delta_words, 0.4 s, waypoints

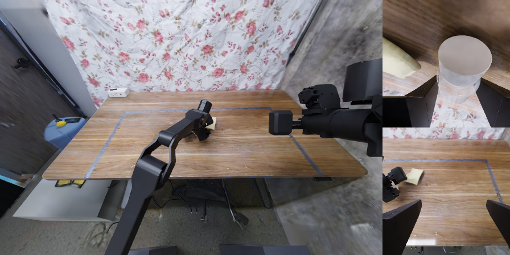R 294 262 275, 1 65 76, 100 -2 0, 86. L 11 515 496, -9 79 61, -89 21 -40, 41. Camera 541, -1 72 69, 100 1 0

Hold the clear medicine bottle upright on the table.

R right 0 L up 16 near 1 tipaway 2 tipright 1 close 19
